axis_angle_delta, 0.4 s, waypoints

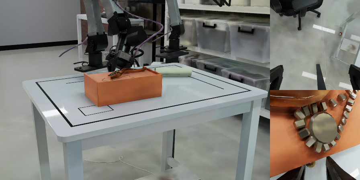R 227 -408 45, 27 -62 -73, -52 -74 43, 27. L 279 356 306, 46 0 -89, 0 -100 1, 90. Camera 1053 -1210 357, -64 71 -30, 74 67 0

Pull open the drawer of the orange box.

right position: 0.2 0.5 -0.7; rotation: 0.66 0.16 0.74 1.8; gripper: 2.7
